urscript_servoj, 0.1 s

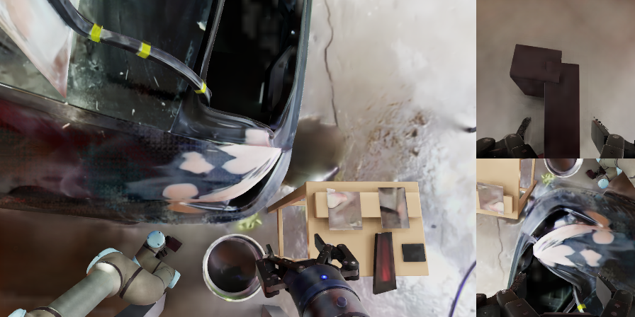R joints 99 -121 106 -104 -86 -7, 349 -92 1398, 46 15 -88, -30 95 0, 80. L joints 65 69 17 -168 -89 23, 277 330 55, -12 8 -99, 74 67 -3, 71. Camera 339 38 2003, 23 -3 -97, 12 -99 6
servoj([1.7299, -2.1124, 1.8528, -1.8224, -1.5078, -0.1144]) # right
rq_move(21) # right
servoj([1.1360, 1.2001, 0.3010, -2.9371, -1.5614, 0.4085]) # left
rq_move(49) # left

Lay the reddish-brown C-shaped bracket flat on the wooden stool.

rq_move(24) # right
servoj([1.1345, 1.2307, 0.2490, -2.9159, -1.5616, 0.4072]) # left
rq_move(165) # left
